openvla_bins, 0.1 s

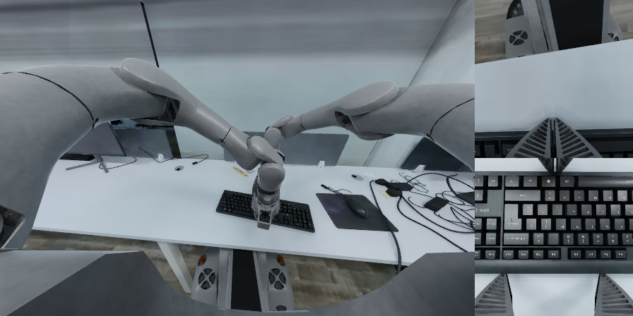R 149 202 715, -1 91 42, -97 -11 21, 119. L 109 283 583, 4 77 64, -97 -13 21, 3. Base. Camera 557, 0 -86 -51

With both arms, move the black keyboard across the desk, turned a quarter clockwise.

128 128 127 128 128 128 253 128 129 128 127 128 129 9 128 128 128
